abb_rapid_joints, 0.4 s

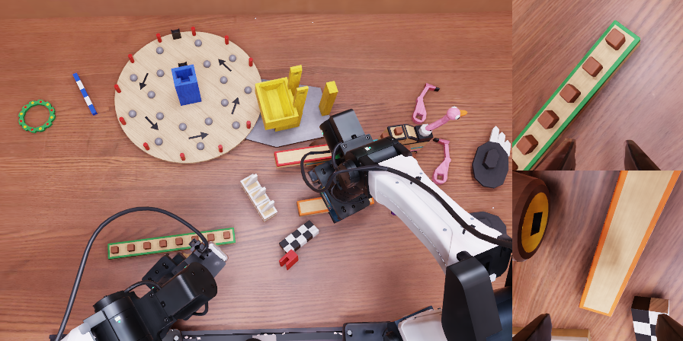R joints 20 93 58 -49 -7 85, 271 -131 76, 5 16 -99, -90 -42 -11, 57. L joints -58 41 21 -42 -19 -6, 143 127 87, 51 -20 -84, -66 -71 -24, 27. Camera 48 24 895, 32 -2 -95, -3 -100 1
T_ROB_R: MoveAbsJ [20.4,93.3,58.2,-48.8,-7.5,84.8], vmax, fine, tool0;
T_ROB_R: g_MoveTo 56.7;
T_ROB_L: MoveAbsJ [-57.5,41.4,21.5,-42.3,-18.9,-6.0], vmax, fine, tool0;
T_ROB_L: g_MoveTo 27.0;

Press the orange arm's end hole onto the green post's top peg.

T_ROB_R: MoveAbsJ [15.8,99.6,60.7,-49.8,-14.3,96.5], vmax, fine, tool0;
T_ROB_R: g_MoveTo 56.3;
T_ROB_L: MoveAbsJ [-57.6,41.1,22.1,-42.6,-18.7,-6.7], vmax, fine, tool0;
T_ROB_L: g_MoveTo 27.1;
